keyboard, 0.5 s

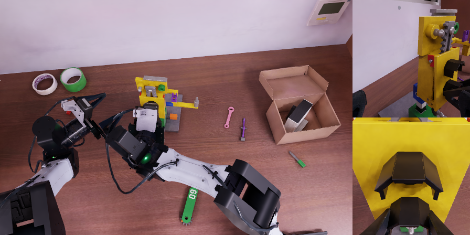R -90 738 395, 11 37 92, 99 1 -12, 33. L -206 679 399, 76 -2 65, 65 -1 -76, 84. Camera 919, -2 88 47, 100 2 0

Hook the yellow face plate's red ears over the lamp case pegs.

R> d1 w6 i3 l1 x33
